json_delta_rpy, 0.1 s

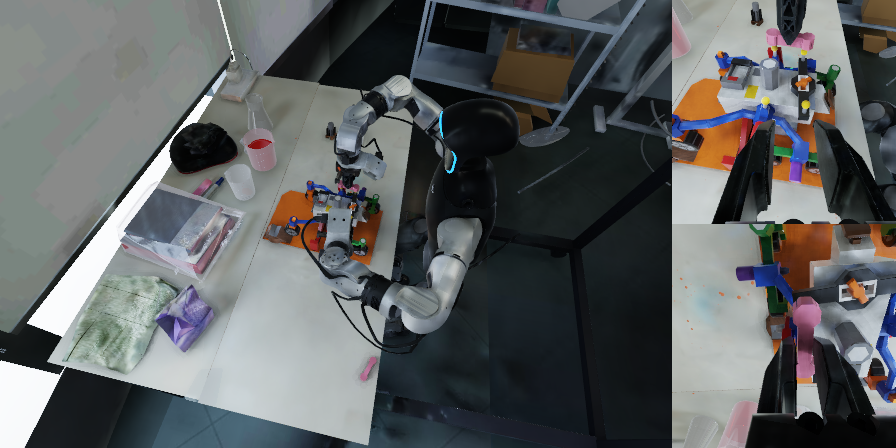R 265 -56 167, -1 -2 -100, 15 99 -2, 10. L 260 85 182, 3 -89 -45, -100 -4 1, 23. Camera 200 532 902, 9 -53 -85, -99 -16 0

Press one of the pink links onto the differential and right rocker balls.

{"right": {"position": {"x": -0.1, "y": -0.3, "z": -3.5}, "rotation": {"roll": 0.0, "pitch": 0.3, "yaw": -0.1}, "grip": 0.00}}
